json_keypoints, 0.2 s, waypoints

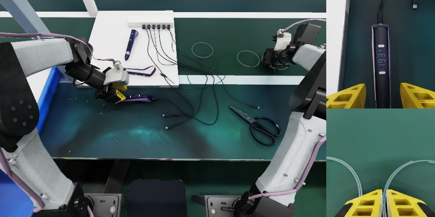R 594 -466 14, 67 -6 -74, -10 -99 0, 4. L 371 153 60, 0 -64 -77, -100 -3 2, 36. Camera 53 -3 563, 45 1 -89, 1 -100 0
{"right": {"points": [513.1, -458.1, 102.1, 595.3, -453.7, 13.9, 592.8, -478.0, 13.8]}, "left": {"points": [371.0, 229.5, 152.1, 342.9, 152.1, 60.4, 399.3, 153.6, 59.2]}}

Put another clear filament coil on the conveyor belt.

{"right": {"points": [512.9, -459.6, 103.8, 595.1, -457.8, 15.9, 593.0, -477.7, 15.8]}, "left": {"points": [371.3, 229.4, 152.1, 342.7, 152.0, 60.3, 400.0, 153.5, 59.2]}}
